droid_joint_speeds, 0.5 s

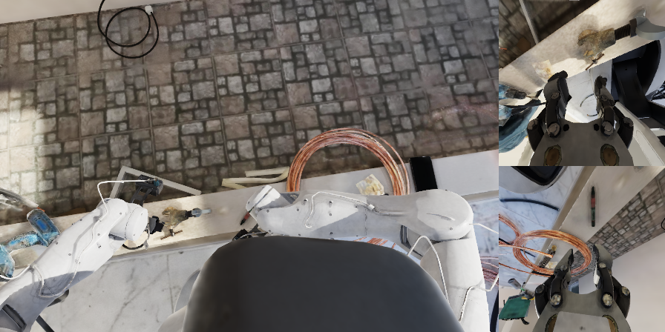R joints -19 -73 -19 -93 -61 -45 59, 306 -20 172, 12 1 -99, 63 77 8, 34. L joints 79 -36 -46 -101 36 20 -59, 256 313 127, 6 -2 -100, -23 -97 1, 46. Camera 176 25 1194, 24 1 -97, 5 -100 0

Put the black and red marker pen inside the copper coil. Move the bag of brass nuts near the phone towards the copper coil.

[-0.25, -0.54, -0.26, 0.70, -0.37, 0.10, -0.29, 0.71, 0.14, 0.08, -0.15, 0.53, -0.27, -0.34, 0.26, 0.54]
